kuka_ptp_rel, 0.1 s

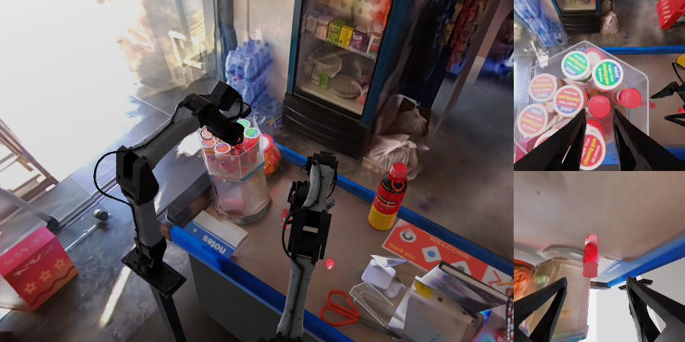R joints 23 141 135 -88 -28 84, 393 6 106, -24 41 -88, -88 -48 1, 85. L joints -3 94 103 -65 -1 -2, 405 237 289, 56 0 -83, 0 -100 0, 39. Camera -332 -415 1198, 54 41 -74, 61 -79 0

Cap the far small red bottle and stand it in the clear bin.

R: PTP_REL {A1 -0.83, A2 -6.23, A3 -7.70, A4 2.96, A5 0.86, A6 -4.88}
R: GRIP(85.9)
L: PTP_REL {A1 -1.04, A2 2.28, A3 7.65, A4 -5.62, A5 -0.29, A6 -0.36}
L: GRIP(40.0)
